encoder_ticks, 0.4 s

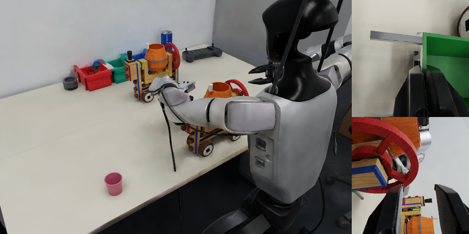R joints -76 -112 96 -22 -21 -52 -39, 203 -104 210, 33 94 -6, 19 0 98, 26. L joints -77 30 -61 46 -30 27 -81, 322 26 51, -25 -65 -72, -94 -2 34, 3. Camera -325 574 625, 67 -49 -57, -59 -81 0
1182,779,3143,1800,1806,1455,1609,26,1168,2390,1357,2572,1706,2360,1132,3

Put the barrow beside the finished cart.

1182,779,3143,1800,1806,1455,1609,26,1179,2402,1354,2532,1702,2378,1144,0
